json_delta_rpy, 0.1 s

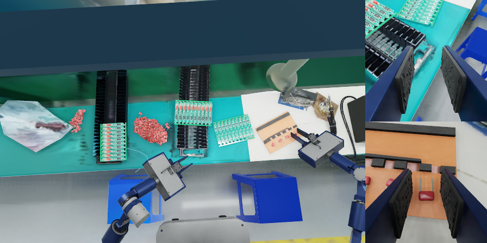R 617 -431 27, 63 37 -69, 50 -87 0, 27. L 515 70 124, 38 -66 -65, -87 -50 0, 26. Camera 446 88 1162, 22 -1 -97, -6 -100 0

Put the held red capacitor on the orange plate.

{"right": {"position": {"x": -4.8, "y": -3.5, "z": 12.3}}, "left": {"grip": 0.30}}
